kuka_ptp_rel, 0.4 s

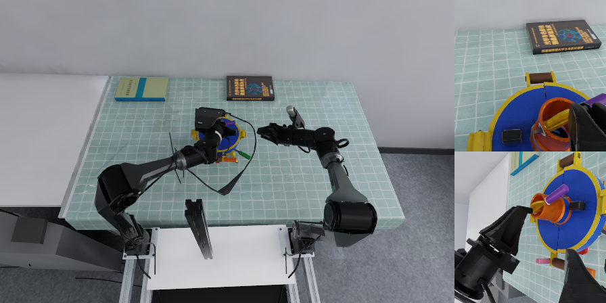R joints -4 75 -52 69 57 -24, 312 -150 270, 46 75 -48, 6 -56 -83, 25. L joints -59 96 -74 68 45 -87, 371 7 257, 86 -14 -48, -16 -99 1, 10. Camera -194 -8 968, 52 -2 -85, -1 -100 2

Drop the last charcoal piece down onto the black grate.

R: GRIP(25.4)
L: PTP_REL {A1 0.17, A2 0.26, A3 0.91, A4 1.10, A5 -0.53, A6 -1.49}
L: GRIP(0.0)
